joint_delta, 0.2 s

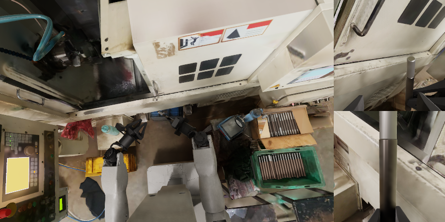R joints 17 1 4 113 22 -14 50, 474 -32 227, 61 71 -35, 78 -62 10, 12. L joints -23 5 2 -120 26 32 35, 456 103 300, 71 -70 -11, -56 -65 50, 43. Torso joints -217. Base. Head -10 52. Camera 306 -73 1150, 23 5 -97, -10 -99 -8

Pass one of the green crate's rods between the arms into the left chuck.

R465491548477480497470488 L500500500500500500500501 B500500500 E500500
